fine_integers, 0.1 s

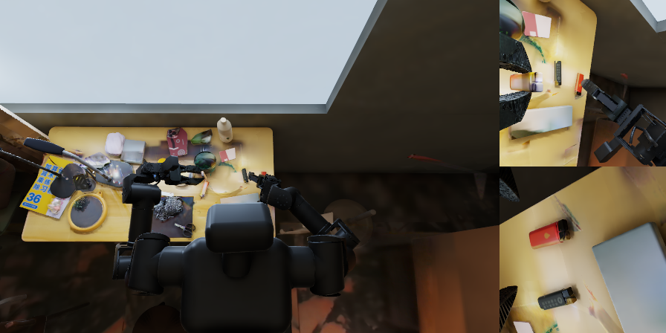R 423 -105 50, 51 4 -86, 20 97 17, 95. L 374 173 201, 13 -77 -63, -98 -18 1, 22. Camera 7 -22 1380, 33 -1 -94, 0 -100 1
42250,-10495,5016,3201,25914,1498,9460,37368,17292,20073,18590,-15485,8829,2179

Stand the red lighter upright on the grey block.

40752,-10625,3298,784,25919,344,9460,37357,17292,20069,18589,-15492,8835,889
